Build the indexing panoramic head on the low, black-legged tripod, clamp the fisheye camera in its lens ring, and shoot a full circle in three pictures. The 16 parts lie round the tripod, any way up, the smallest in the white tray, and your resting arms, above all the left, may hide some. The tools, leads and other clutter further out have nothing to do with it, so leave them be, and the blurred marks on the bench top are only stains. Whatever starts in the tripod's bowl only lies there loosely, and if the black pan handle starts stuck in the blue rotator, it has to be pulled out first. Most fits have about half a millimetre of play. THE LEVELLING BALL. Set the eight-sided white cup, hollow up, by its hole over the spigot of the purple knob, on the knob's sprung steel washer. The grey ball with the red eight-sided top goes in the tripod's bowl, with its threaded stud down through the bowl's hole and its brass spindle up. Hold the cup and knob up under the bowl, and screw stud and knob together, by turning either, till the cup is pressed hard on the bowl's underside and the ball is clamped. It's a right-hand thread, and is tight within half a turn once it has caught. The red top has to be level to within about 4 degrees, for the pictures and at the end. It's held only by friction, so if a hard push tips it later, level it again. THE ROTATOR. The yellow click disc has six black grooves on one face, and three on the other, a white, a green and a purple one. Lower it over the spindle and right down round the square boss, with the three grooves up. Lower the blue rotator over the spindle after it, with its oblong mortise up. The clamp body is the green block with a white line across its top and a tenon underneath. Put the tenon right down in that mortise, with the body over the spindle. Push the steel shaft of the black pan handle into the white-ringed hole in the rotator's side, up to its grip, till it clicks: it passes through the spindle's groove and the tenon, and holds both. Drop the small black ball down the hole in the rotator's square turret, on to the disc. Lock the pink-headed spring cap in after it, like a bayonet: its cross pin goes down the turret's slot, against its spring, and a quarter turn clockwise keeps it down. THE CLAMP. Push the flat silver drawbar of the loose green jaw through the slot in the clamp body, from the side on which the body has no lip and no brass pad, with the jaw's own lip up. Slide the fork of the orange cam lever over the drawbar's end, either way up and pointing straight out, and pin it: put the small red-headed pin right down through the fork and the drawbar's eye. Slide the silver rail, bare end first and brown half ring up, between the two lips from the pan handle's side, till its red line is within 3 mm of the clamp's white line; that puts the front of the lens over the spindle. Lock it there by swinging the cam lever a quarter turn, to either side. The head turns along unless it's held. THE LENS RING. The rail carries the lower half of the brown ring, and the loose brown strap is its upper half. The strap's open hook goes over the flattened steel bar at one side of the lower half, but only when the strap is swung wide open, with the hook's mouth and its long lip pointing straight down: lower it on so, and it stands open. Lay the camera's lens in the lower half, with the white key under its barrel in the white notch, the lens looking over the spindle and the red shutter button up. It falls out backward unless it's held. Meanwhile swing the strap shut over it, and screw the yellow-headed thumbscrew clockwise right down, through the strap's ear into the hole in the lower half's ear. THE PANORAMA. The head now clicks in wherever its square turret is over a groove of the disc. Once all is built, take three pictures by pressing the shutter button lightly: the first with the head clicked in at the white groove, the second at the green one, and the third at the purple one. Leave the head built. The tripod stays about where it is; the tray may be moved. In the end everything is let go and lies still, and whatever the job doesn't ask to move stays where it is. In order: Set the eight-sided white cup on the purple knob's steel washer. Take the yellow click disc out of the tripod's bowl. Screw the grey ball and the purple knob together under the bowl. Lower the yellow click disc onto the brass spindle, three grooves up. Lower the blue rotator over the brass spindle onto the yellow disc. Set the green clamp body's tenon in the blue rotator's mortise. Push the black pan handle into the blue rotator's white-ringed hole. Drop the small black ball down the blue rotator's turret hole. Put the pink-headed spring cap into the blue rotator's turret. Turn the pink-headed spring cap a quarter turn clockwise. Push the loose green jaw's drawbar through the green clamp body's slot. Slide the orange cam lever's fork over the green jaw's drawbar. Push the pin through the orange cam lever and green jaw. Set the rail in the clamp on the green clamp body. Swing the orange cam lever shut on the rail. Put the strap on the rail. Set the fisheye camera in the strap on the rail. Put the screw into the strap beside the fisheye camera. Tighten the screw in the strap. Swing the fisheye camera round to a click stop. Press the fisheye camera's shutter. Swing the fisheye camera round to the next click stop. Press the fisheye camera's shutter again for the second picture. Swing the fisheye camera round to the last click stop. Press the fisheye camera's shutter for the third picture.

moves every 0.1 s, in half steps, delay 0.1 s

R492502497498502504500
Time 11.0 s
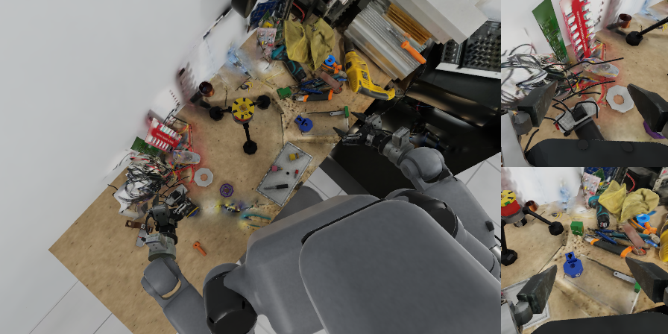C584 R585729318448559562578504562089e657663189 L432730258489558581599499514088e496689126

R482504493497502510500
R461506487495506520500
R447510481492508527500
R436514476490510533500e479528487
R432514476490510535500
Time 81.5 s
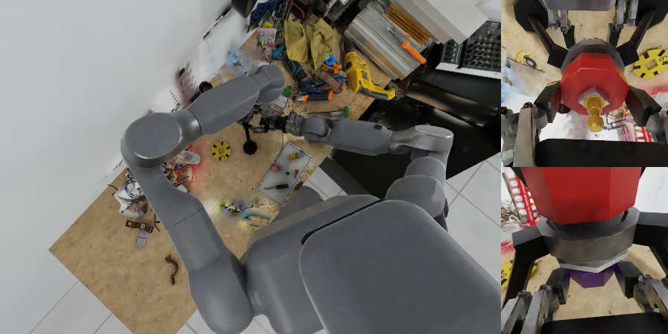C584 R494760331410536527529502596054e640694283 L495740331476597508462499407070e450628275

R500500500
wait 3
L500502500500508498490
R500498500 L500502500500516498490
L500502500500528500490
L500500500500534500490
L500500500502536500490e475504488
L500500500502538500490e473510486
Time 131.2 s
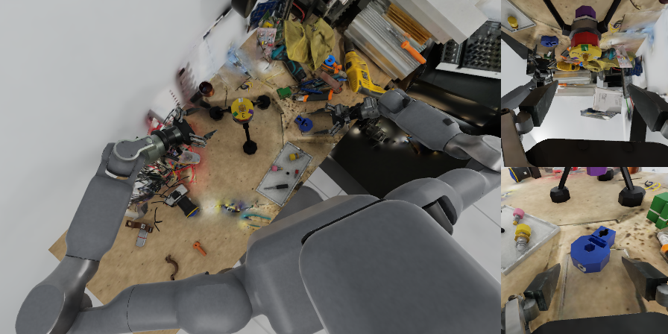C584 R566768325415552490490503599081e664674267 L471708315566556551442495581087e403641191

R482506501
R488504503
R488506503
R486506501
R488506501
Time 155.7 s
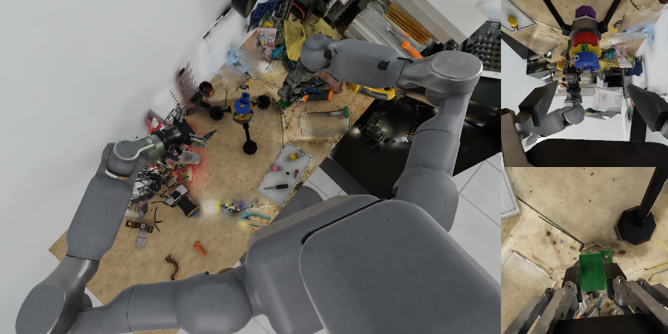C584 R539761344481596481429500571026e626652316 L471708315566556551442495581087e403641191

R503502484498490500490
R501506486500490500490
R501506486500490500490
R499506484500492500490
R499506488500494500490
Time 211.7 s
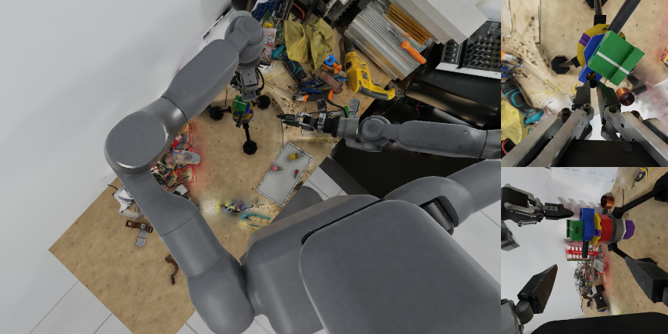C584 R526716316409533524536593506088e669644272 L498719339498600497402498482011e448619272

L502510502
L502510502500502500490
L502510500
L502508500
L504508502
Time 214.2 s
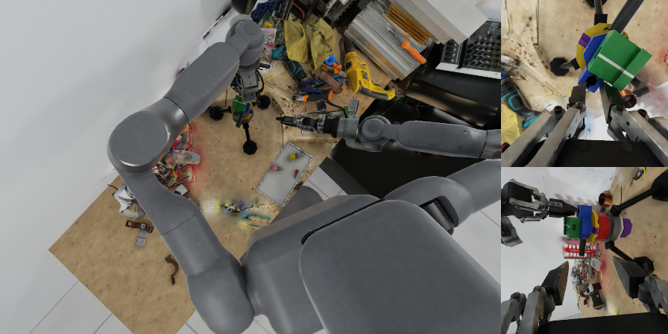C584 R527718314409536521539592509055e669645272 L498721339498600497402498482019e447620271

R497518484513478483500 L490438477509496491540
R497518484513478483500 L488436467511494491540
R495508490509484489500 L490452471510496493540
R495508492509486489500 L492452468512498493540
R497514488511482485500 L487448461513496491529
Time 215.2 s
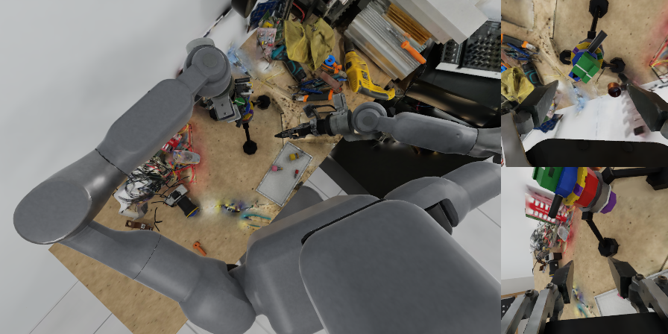C584 R526728305420560499554573542047e667657273 L489696323512598518405517472087e422609244

R499520480513478483500 L499478484506500496500
R492520476513474481500 L497482492
R490518475513474481500 L502490498
R488518477515474481500e470500556 L504496500
R490520475515472481500e467460580 L502494502
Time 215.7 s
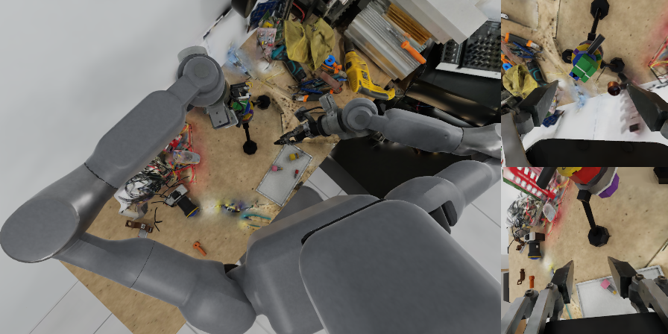C584 R526735299433574490555558561047e662663279 L489694321514597519406519473087e419609239

R498522476517470477500 L502494502
R501524478517470477500 L502494502
R496522474517468477500 L502496502
R496524476517470477500 L502496502
R498522476517470477500 L502496502
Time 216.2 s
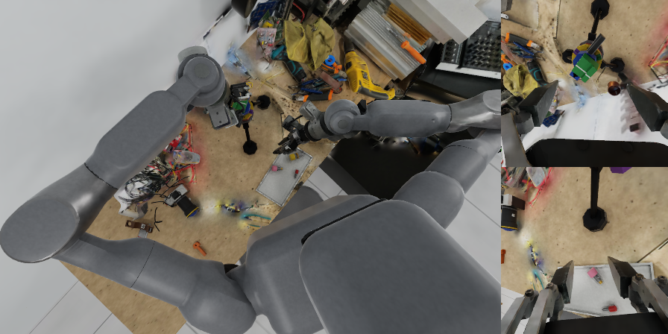C584 R527742293452587486547539579047e650653298 L489694321514597520406519473087e419608239

R498524474515470477500e415442582 L500496502
R498524474515470477500
R501526478517470477500
R500526476515470477500e392452563
R500526474515470477500e382450558
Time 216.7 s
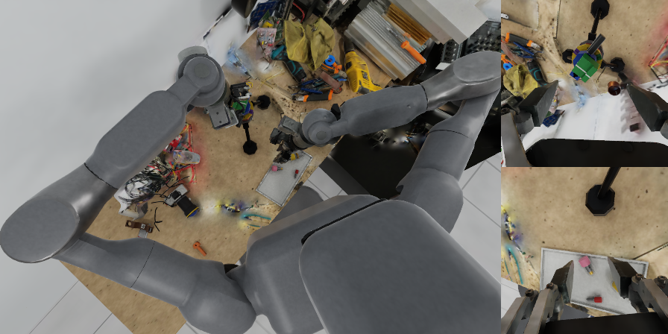C584 R527748286473596488532521593047e628642315 L489694321514597520406519473087e419608239

R501526480517470477500
R501526478517470477500
R499526478515472479500e368464529
R499524480513474481500e373460518
R501518490509482485500
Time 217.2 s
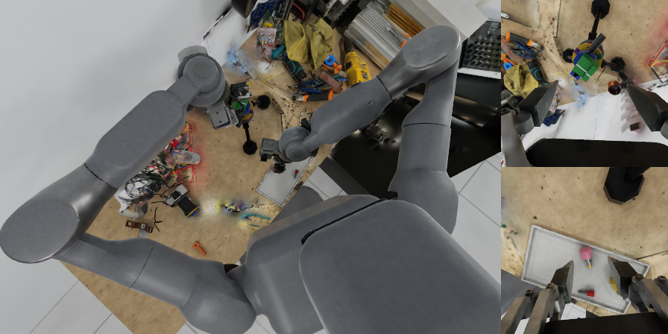C584 R527754281492600495513506599047e602634324 L489693321514597520406519473087e419608239

R500516494507488491500
R500516498506492494500e436468498
R501516492504494494500e431458495
R504512502506492494500
R504510502504494496500
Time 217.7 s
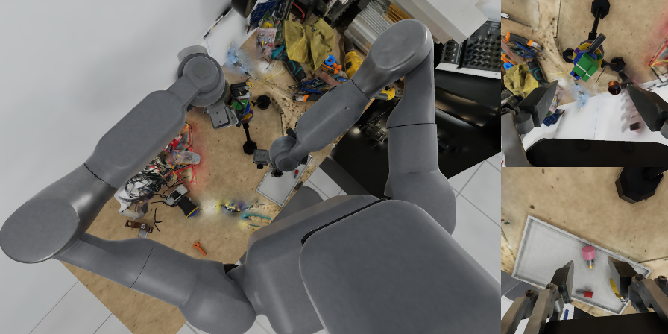C584 R527758279499600499505501600047e584628325 L489693321514597520406519473087e419608239

R502510500e455466491
R502512498e449460487
R502508506
R502506506 Le504492502
Re490492497 Le504492502
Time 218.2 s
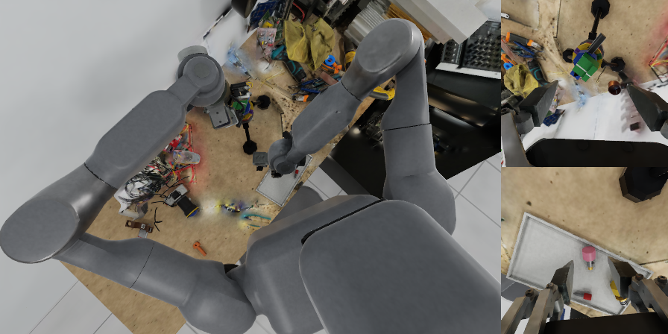C584 R527760279501600500503500600047e576623323 L489693321514597520406519473087e419608239

Re490492497
L502504498
L502504498
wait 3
R500506500
R500514498
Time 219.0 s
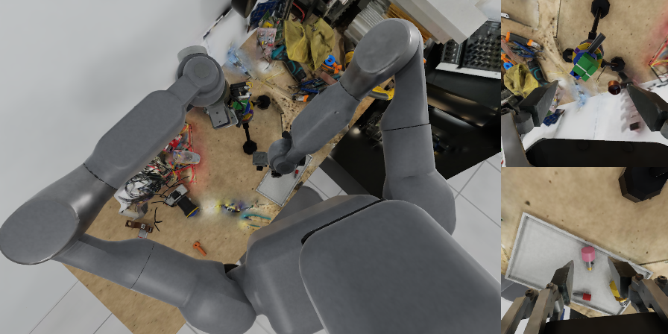C584 R527760279501600501503499600047e575622323 L489693321514597520406519473087e420607239

R500526496502500498500e474512498
R500530496e470516498
R502528498
R502518498
R502514498
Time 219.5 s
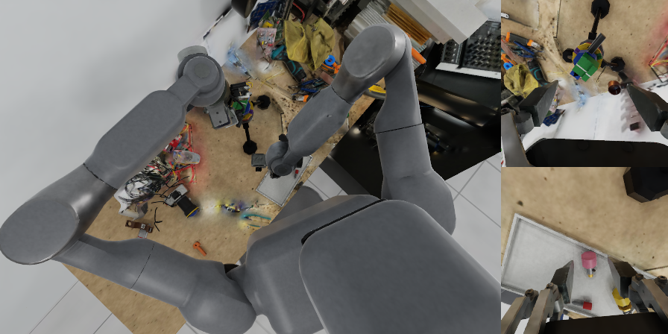C584 R526765279501600501503498600047e571625323 L489693321514597520406519473087e420607239

R500514500
R502516498500502498500
R502514496
R502512498
R502512500
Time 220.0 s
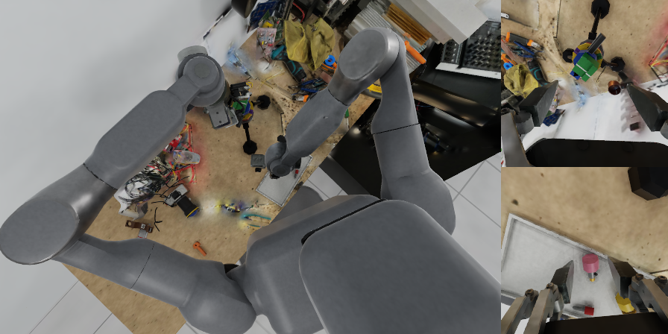C584 R526768279502600501504499600047e569627323 L489693321514597520406519473087e420607239

R502512500
R500508498
R502504498
hold
hold
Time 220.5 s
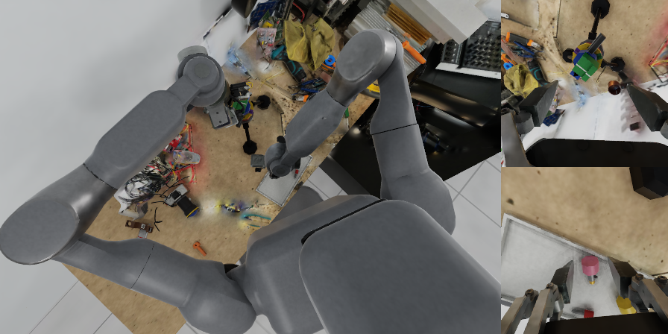C584 R526770279502600502504498600047e569629323 L489693321514597520406519473087e420607239

R500502498500500500460
R500502498500500500460
R500500500500500500464
R500500500500500500480
R500500500500500500480
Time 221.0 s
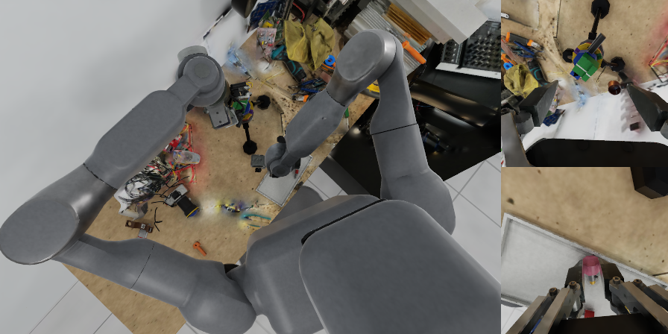C584 R526770279502600501504499600022e569628323 L489693321514597520406519473087e420607239

R500500500500500500480
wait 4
R500492500
R500482500
R498454500500500502490
R498434502
R496410502500498506490
R494396502501496508490
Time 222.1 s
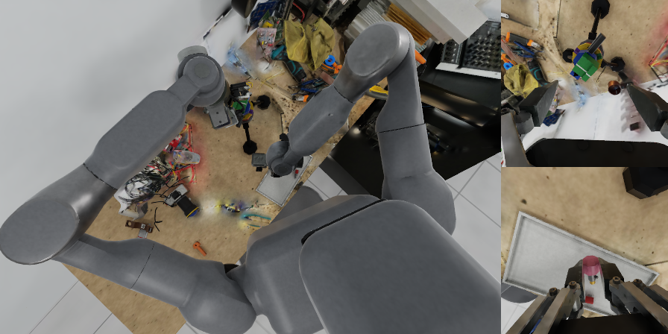C584 R527761278502600501504499600022e573621322 L489693321514597520406519473087e420607239

R494386502499496508490
R494382502499496508490
R492382505501498510490e559384452
R492382505501498510490e560384442
R497382508503496510490
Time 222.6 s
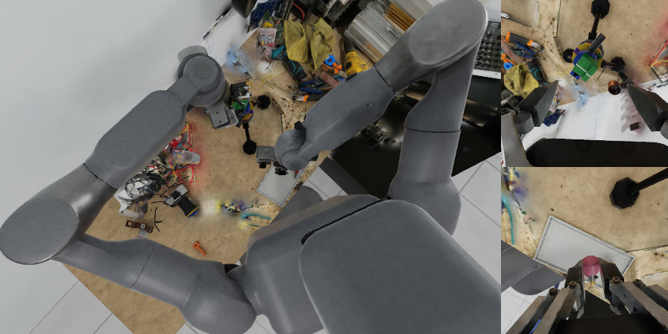C584 R527734278496600498502502600022e587598315 L489693321514597520406519473087e420607239

R495382508501496510490
R492388507501498510490e553374388
R493392518503498510490e543370363
R490416537503496516490
R483438553501494522490
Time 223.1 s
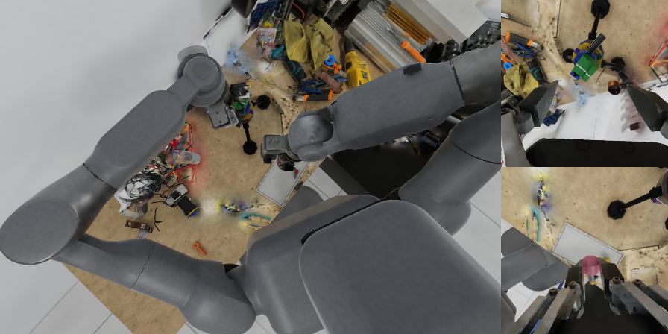C584 R525707279488599496498504600022e602574295 L489693321514597520406519473087e420607239

R476468558494494528490e588528498
R470486566492494531490e577542513
R483498545493498520490
R483500545491498521490
R476500554490492527490e531528512
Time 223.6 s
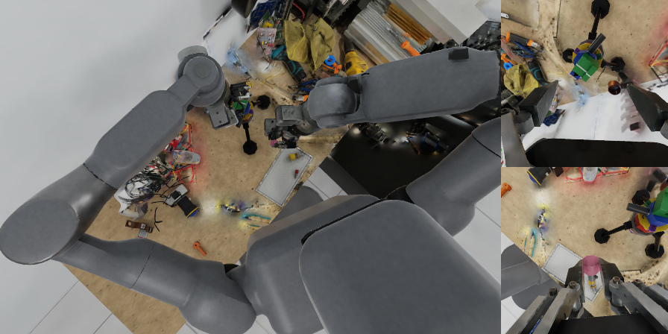C584 R519701292467594491489506599022e620579294 L489693321514597520406519473087e420607239

R481500547491498521490e510506501
R487504551495498518490
R476500560494492526490
R483502549493496520490
R483504551493496520490
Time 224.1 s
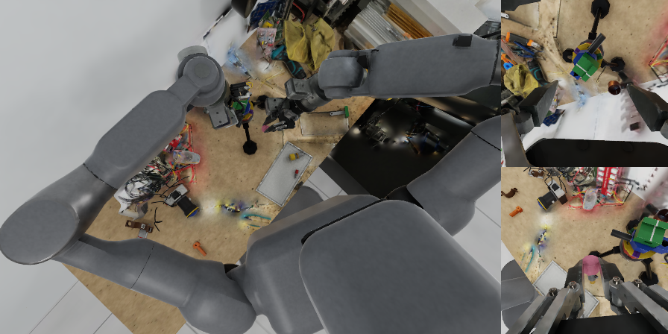C584 R513701304448584483481508598022e625586298 L489693321514597520406519473087e420607239

R474500556492492527490
R483504551493496520490
R483504551493496520490e512556531
R474498556492492527490e509568538
R479500551493496520490
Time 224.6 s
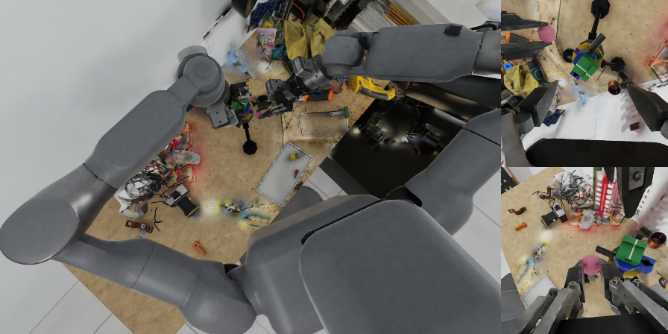C584 R508700316434571474472509596022e628597304 L489693321514597520406519473087e420607239

R479502551493494520490
R472498558492490529490
R481506553495496520490
R481510551495496520490
R472500554492490529490
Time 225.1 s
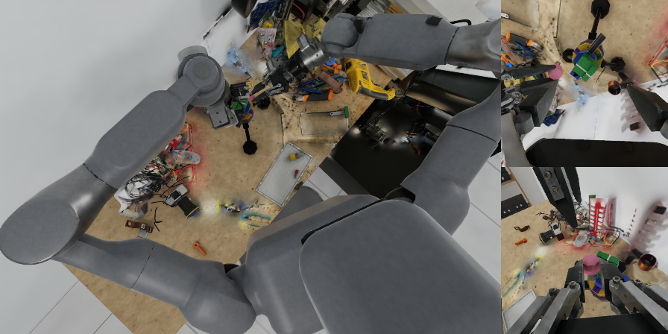C584 R502700328423554466465508593022e625610312 L489693321514597520406519473087e420607239

R481508549495494518490e478562530
R486526537495494518490e480572527
R484524527494492526490
R490536527493496518490
R493534513495498512490
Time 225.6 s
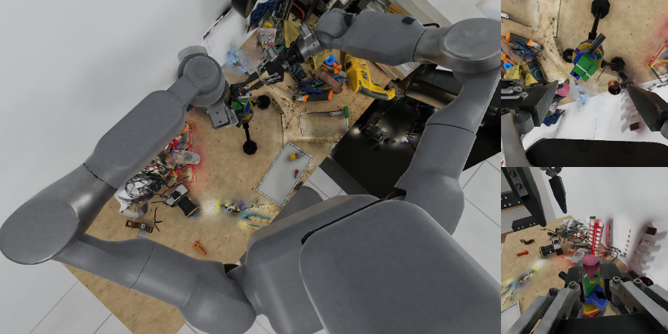C584 R498703337416535458457504590022e619625319 L489693321514597520406519473087e420607239

R494526504499496510490
R498528500499496508490
R496520500498498506490
R498516498498498504490e500536502
R496512498498498504490e504536500
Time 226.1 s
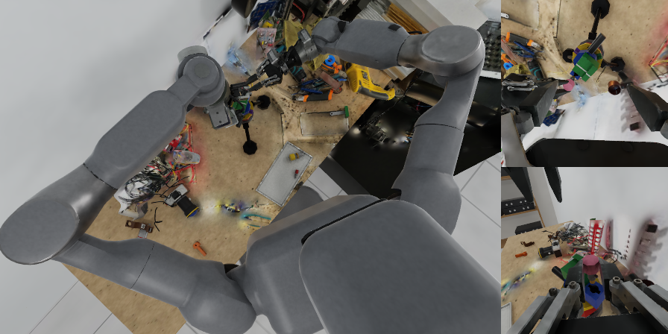C584 R498709339415529456455503589022e615634321 L489693321514597520406519473087e420607239

R496504502
R500506502
R500508500500498502490
R500512498
R496508498
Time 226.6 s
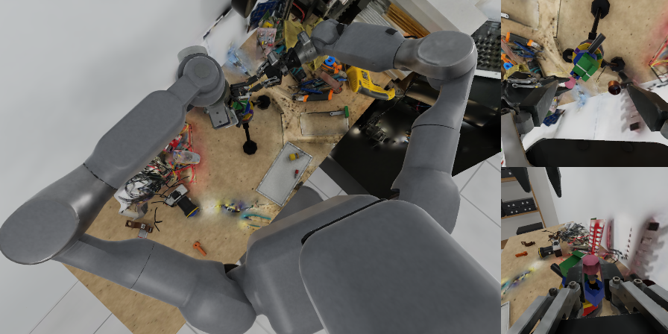C584 R498712339415527455454502589022e616639321 L489693321514597520406519473087e420607239

Re506516498
R498496498e506514498
R498494500
hold
hold
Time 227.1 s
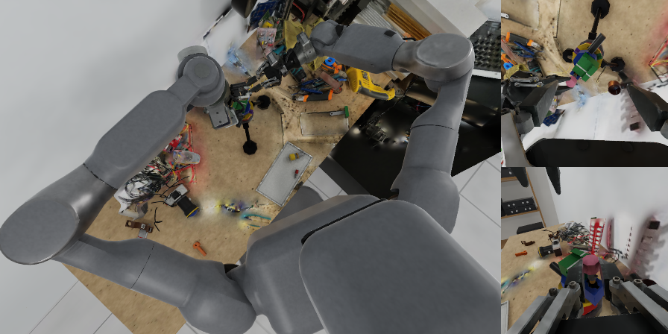C584 R497712339415526455454502589022e616641321 L489693321514597520406519473087e420607239

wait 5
R500502498
R502506500
R502506500
R500506502
R500506502e508514497
R500506502e510518495
R500506504
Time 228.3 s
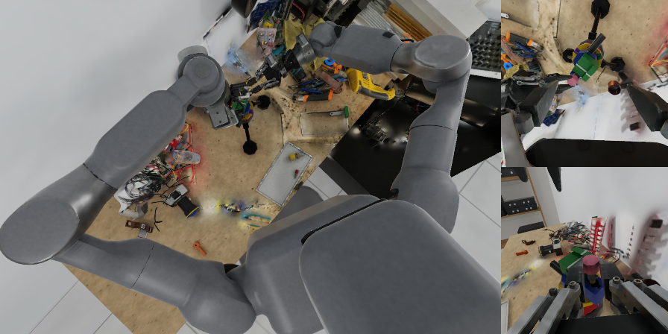C584 R497714338415526454453502588022e616643321 L489693321514597520406519473087e420607239

R502506504
R502508502
R502506502
R500510502
R500512502
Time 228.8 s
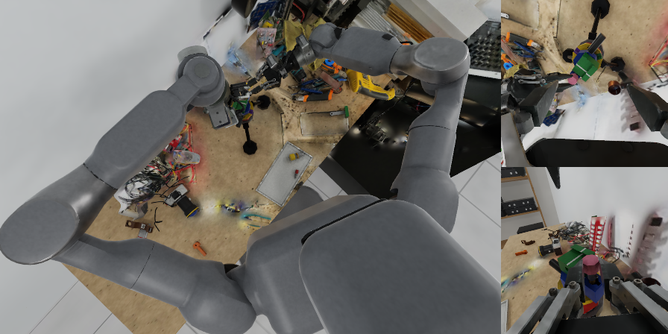C584 R497716339415526455454503589022e617645321 L489693321514597520406519473087e420607239

R500514502e504518498
R502514502e506520496
R502514500
R504512498
R502506500
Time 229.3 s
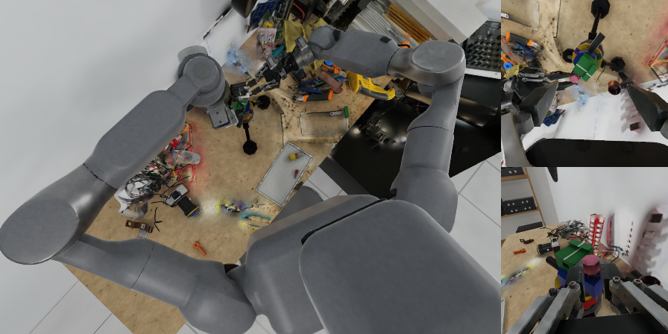C584 R497718339415526455454502589022e617648321 L489693321514597520406519473087e420607239

hold
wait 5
R500500500500502500514
R500500500500502500507
R502500500500500500506
hold
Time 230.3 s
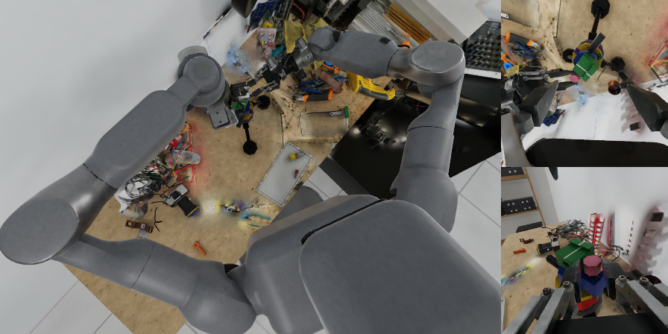C584 R497718338415526455454502589029e617648321 L489693321514597520406519473087e420607239

hold
hold
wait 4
R506498504 L504500498502502504500
R514496507 L506502496505504508500
R523492513504498498500 L511504487511508513500
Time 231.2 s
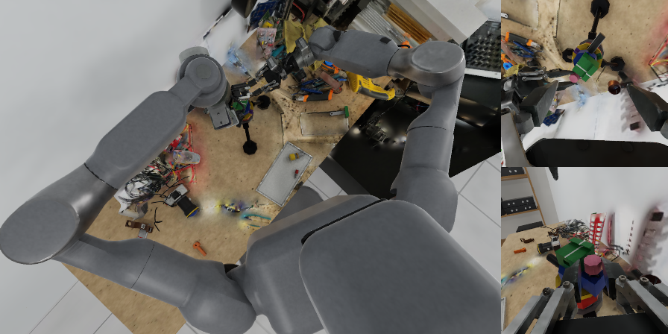C584 R498718339415526455454502589029e617648321 L490693321513597521405518474087e420607239

R525488518508496495500 L513506481517512517500
R517484515513490489518 L520508473519516521500
R509486511519484485518 L522508470520516523500
R496480506523480482513e480468507 L522508470518516523500
R492482503523480482500e476468508 L518508473517516521500
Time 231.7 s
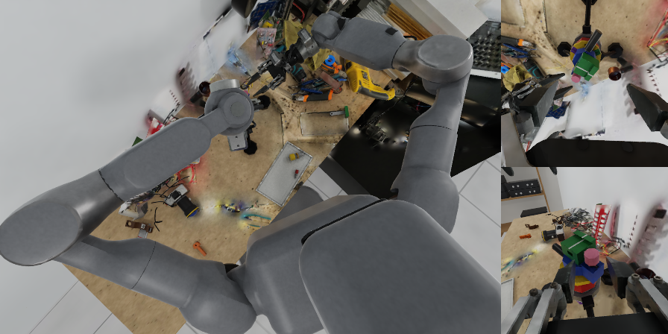C584 R503717341422539451446498584044e616642321 L493695317500593535401505485087e422604239

R488474503523480484500 L513506479513512515500
R490478503525478482500 L509506483507508510500
R490480505525478480500 L502502494504502506500
R492482503525480480500
R492482503525480482500
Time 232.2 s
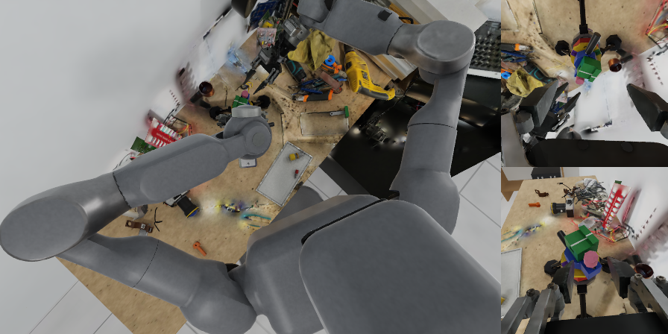C584 R502714342440561448430492571046e608633323 L496696313494590543400497492087e424602241

R494482500523478482500
R492484499523478480500
R492484503525480480500
R492482501525480480500 Le506488498
R494482498523478480500 Le506486498
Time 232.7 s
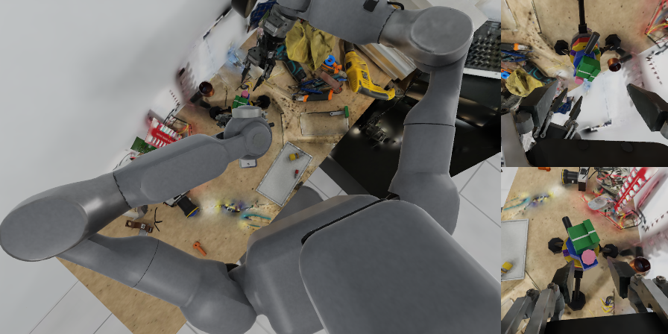C584 R501710342464582455416492554046e597621323 L495696314493590544400496492087e424602241

R494484498523478480500
R494484500525478480500
R494484500525480482500
R494486498523480482500
R494496496517484485500e451458483
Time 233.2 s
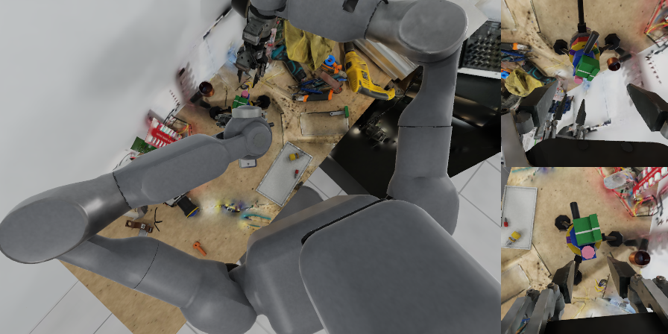C584 R500707343485594469407498536046e586611321 L495696314493590544400496492087e425600241

R494506494513488489500e457464483
R500506498508492493500
R502506498
R500510498502500498500
R500510498
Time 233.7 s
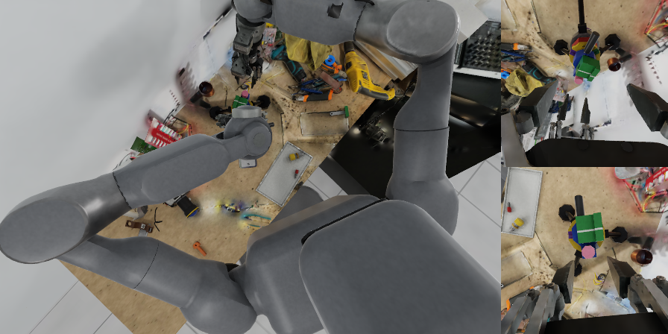C584 R499708342492596474405500531046e580606319 L495696314493590544400496492087e425600241

R500506496
hold
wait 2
R500508496
R500514496
R499524492500498502500
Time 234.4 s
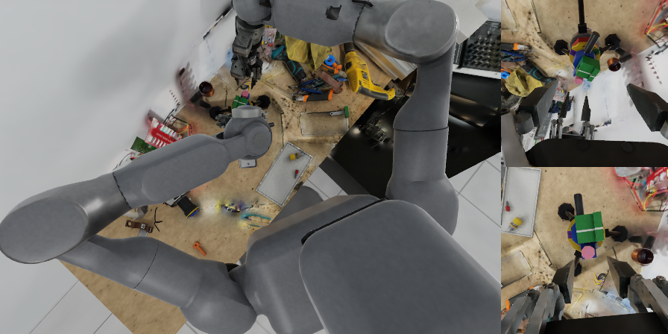C584 R499710342492596474405501531046e579607319 L495696314493590544400496492087e425600241

R499528490
R503528490
R504516496
R502512498
R500512498
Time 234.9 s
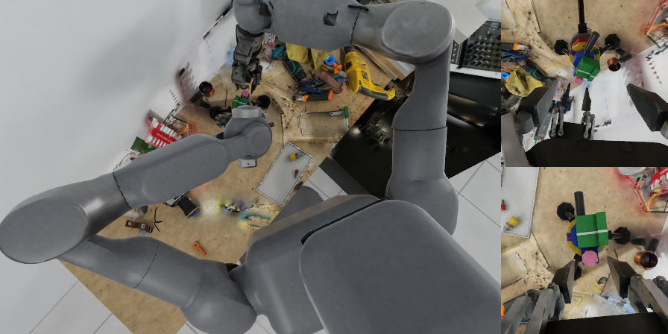C584 R499715340492596474405500530046e579608319 L495696314493590544400496492087e425600241

R500514496
R500514494
R500512496
R500512496
R500510496
